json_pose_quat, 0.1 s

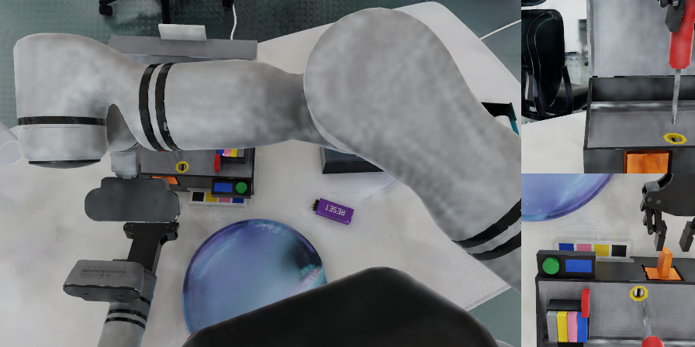R 441 42 206, 45 -15 -88, 34 94 1, 20. L 390 102 67, 89 -36 -29, -38 -93 0, 27. Camera 101 10 725, 40 -14 -91, -34 -94 0
{"right": {"position": [0.441, 0.042, 0.206], "rotation": [0.241, 0.166, 0.955, -0.037], "gripper": 0.020}, "left": {"position": [0.390, 0.102, 0.067], "rotation": [0.117, 0.787, -0.154, 0.586], "gripper": 0.027}}

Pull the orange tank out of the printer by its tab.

{"right": {"position": [0.439, 0.042, 0.200], "rotation": [0.240, 0.165, 0.956, -0.038], "gripper": 0.007}, "left": {"gripper": 0.028}}
